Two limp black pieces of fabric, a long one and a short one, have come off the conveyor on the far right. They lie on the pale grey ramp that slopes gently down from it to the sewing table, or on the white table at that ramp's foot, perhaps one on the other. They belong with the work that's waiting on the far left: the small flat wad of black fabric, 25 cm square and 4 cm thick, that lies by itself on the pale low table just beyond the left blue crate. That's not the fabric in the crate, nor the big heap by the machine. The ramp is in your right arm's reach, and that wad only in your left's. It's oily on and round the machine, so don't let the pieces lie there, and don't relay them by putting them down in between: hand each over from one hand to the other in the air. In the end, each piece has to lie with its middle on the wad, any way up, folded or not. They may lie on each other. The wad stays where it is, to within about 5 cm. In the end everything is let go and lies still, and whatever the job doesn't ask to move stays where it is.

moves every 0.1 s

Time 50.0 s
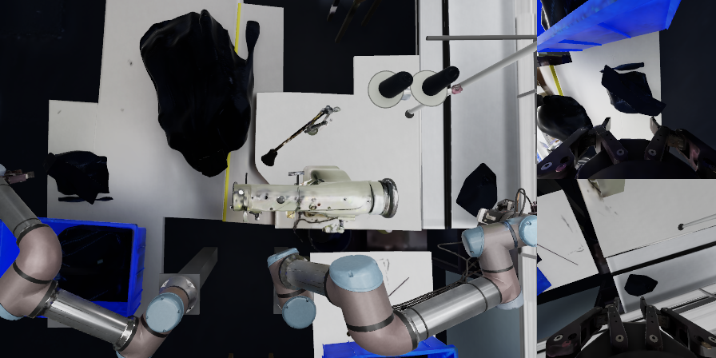C588 R699788228529596504530487595044 L266854269547584526412545513079

R562604509502516506500
R564624508503518507500
R552603506502515506500
R552619504502516506500
R547626502502517506500
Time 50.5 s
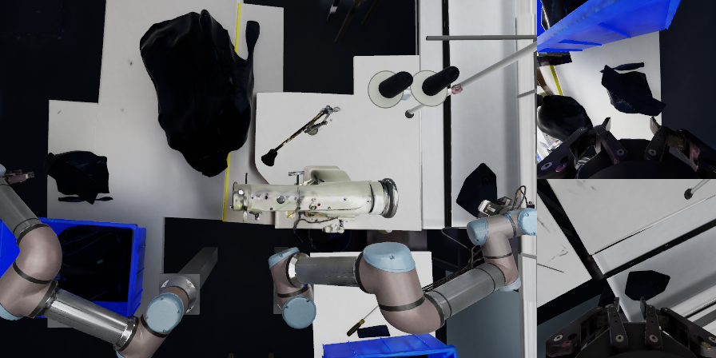C588 R716820230523597502546487588044 L266854269547584526412545513079

R535600501502513505500
R531605499502514505500
R526600498501513505500
R521594497501512504500
R516576497501510503500
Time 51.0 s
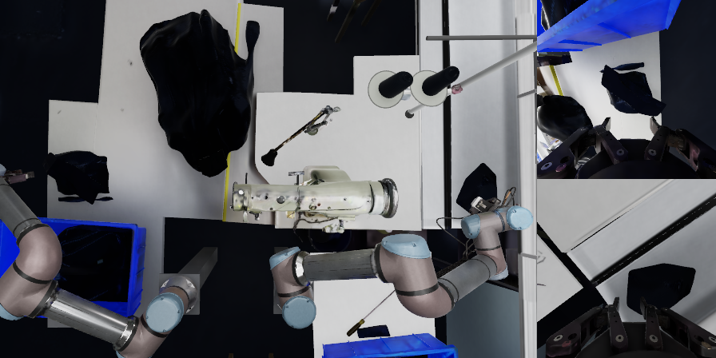C588 R725852229518598500558489581044 L266854269547584526412545513079

R510552498501507502500
R506531499500504501500
R504516500
R503507500
R502503500
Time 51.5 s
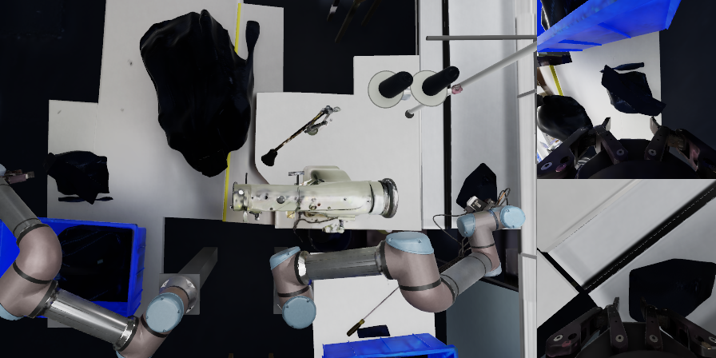C588 R727862228517599500562490578044 L266854269547584526412545513079

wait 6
R500500500
R500501501
R501502501
R501503501
R501504501
R501504501
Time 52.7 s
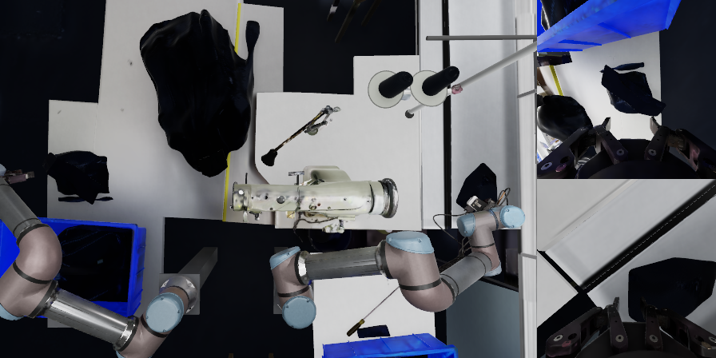C588 R728863228517599500562490578044 L266854269547584526412545513079

R501504501
R501504501
R501504501
R501504501
R501505500
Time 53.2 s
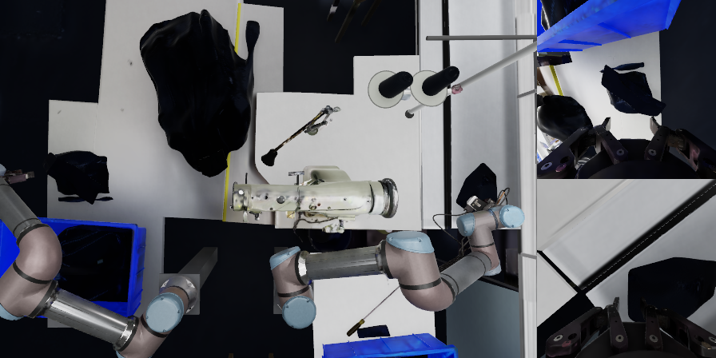C588 R728864229517599500562490578044 L266854269547584526412545513079

R501505500
R501505500
R501504500
R501504500
R501504500
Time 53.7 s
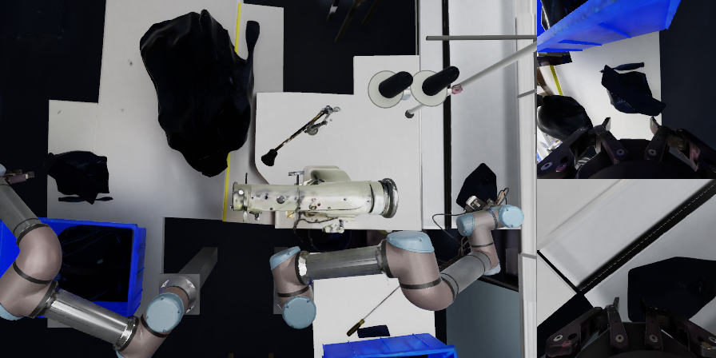C588 R728865229517599500562490578044 L266854269547584526412545513079

R501504500
R501505500
R501505500
R501505500
R501504500
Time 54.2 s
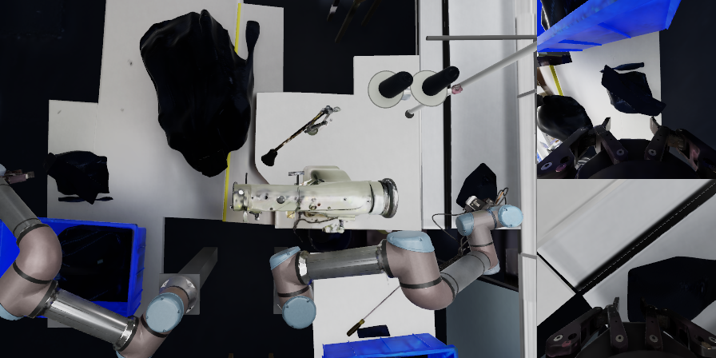C588 R729866229517599500562490578044 L266854269547584526412545513079

R501504500501500500500
R501504500
R501504500
R500505500
R500505500
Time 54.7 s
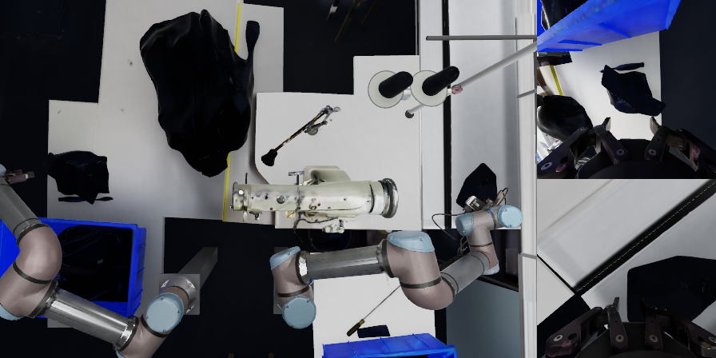C588 R729867229517599500562489578044 L266854269547584526412545513079

R500500500
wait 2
R499498499
R499498499
R499498499500500500460
R499498499500500500460
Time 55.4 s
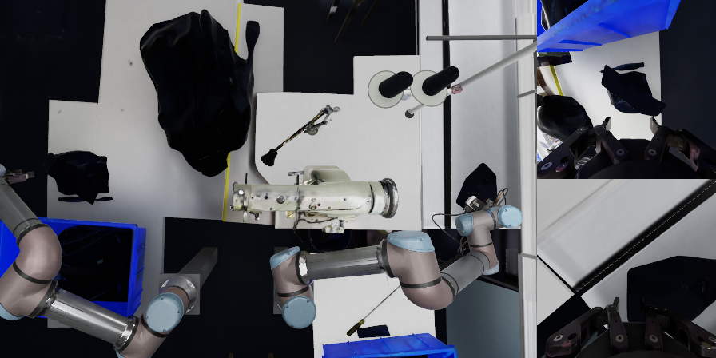C588 R729867229517599500562489578044 L266854269547584526412545513079

R499499499500500500460
hold
R498500499500500500463
R498501499500500501477
R498501500500500500491
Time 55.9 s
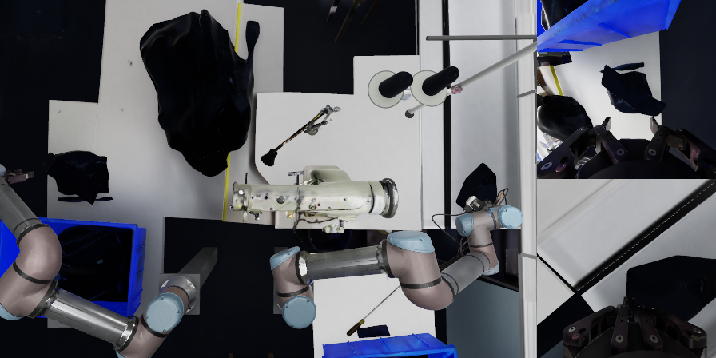C588 R729867229518598500562489578009 L266854269547584526412545513079

R498501500500500501492
R498501500500500500492
hold
R499491500 L506495499500502500500
R499481500 L512490497501503500500
R495462498500499501492 L524479493502505500500
R491445497 L534470490504507500500
R478431494499497501492 L545461487505508500500
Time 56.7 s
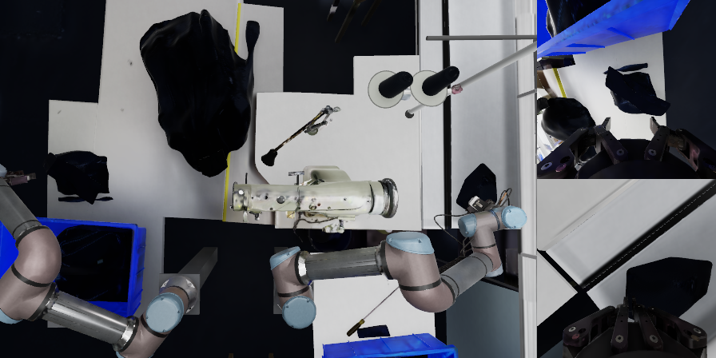C588 R728860229517599500562489578009 L270850268548584525413545517079

R467423490499495501492 L553455485506510500500
R454421486499493502492 L559450483506511500500
R461440488499494501492 L547461487505509500500
R453442486499493502492 L548460486505509500500
R446445483499492502492 L550459486505509500500
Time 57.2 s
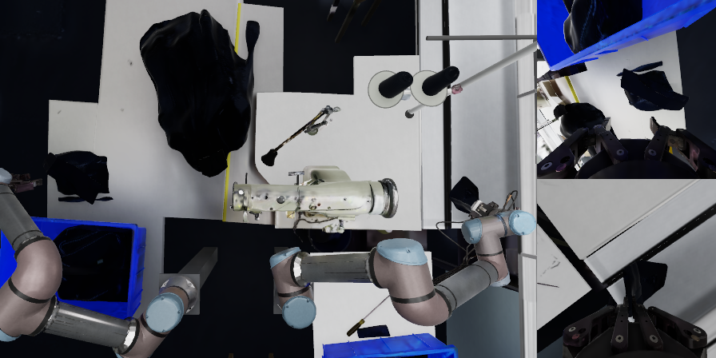C588 R718841226516599501558490581009 L284838263551582525415545527079

R437443481499490502492 L555454484506510500500
R448455484499492502492 L544463487505508500500
R443456483499491502492 L547461486505509500500
R438456481499491502492 L549459486505509500500
R430453479499489502492 L555454484506510500500
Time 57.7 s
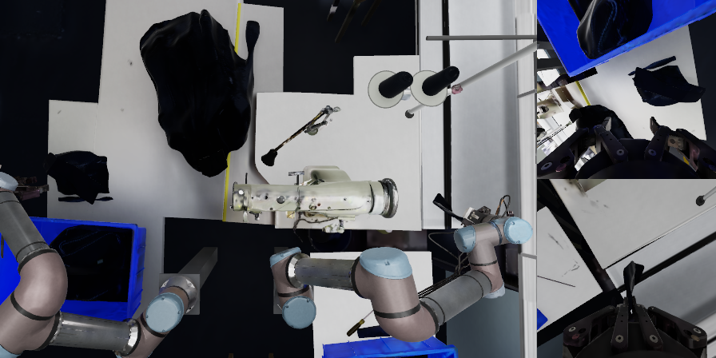C588 R699825221513599501550493587009 L299825258554581524418543538079

R444462483500491502492 L544463487505508500500
R440460482499491502492 L547461486505509500500
R436459481499490502492 L549459485505509500500
R429454478499489503492 L555455484505510500500
R443463483499491502492 L544463487504508500500
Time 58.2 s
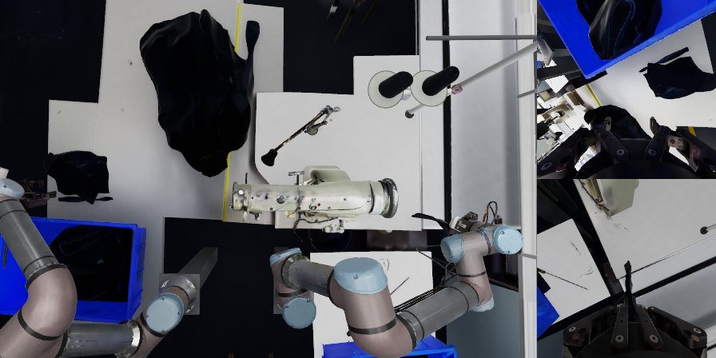C588 R682813217511599501541494591009 L312814253556580523422541547079

R439461481499491502492 L547461486505509500500
R436459481499491502492 L549460485505509500500
R429455479499490503492 L555455484506511500500
R423451477499488503492 L559451482506511500500
R439462482499491502492 L547462486505509500500
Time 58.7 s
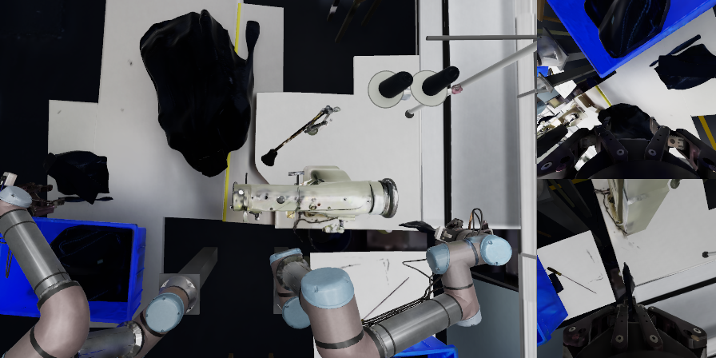C588 R660799212508600501531496595009 L329800247559578522428538557079

R437460481499490502492 L548460486505509500500
R435459480499490502492 L550459485505509500500
R429454478499489503492 L555455484506510500500
R423451477499488503492 L560451482506511500500
R439462482499491502492 L547462486505509500500
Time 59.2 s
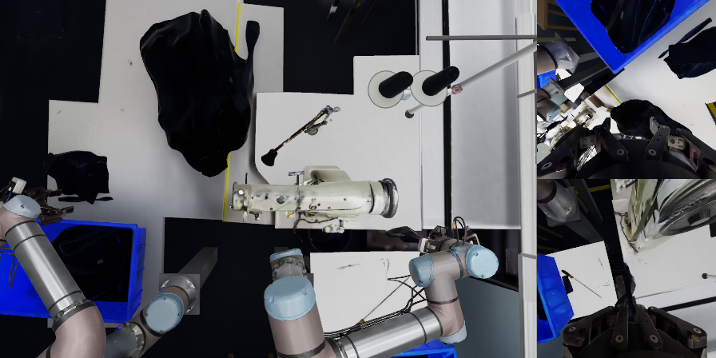C588 R639786207505600501521498598009 L344787242561577520434535566079

R437461482499491502492 L548461485505509500500
R435459481499491502492 L550459485505510500500
R428455480499491502492 L555455483506510500500
R442463484499493502492 L544464487504508500500
R438461484499492502492 L547462486505509500500
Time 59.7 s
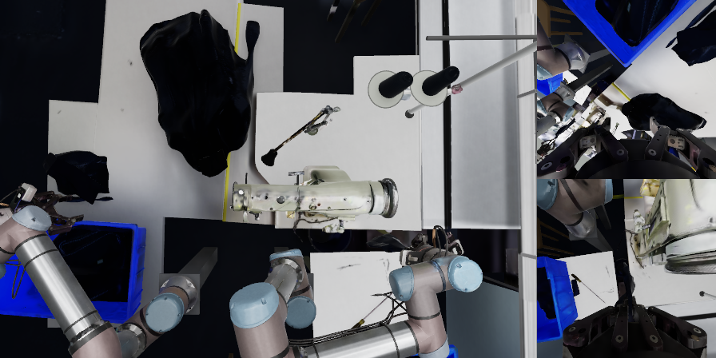C588 R620774202503600501512499599009 L358775237563576518441531574079

R435460485499493502492 L549460485505509499500
R428455485499492502492 L555455483506510499500
R422449485499493501492 L559451482506511499500
R438460489500495501492 L547462485505509500500
R436459489500495501492 L548461485505509500500
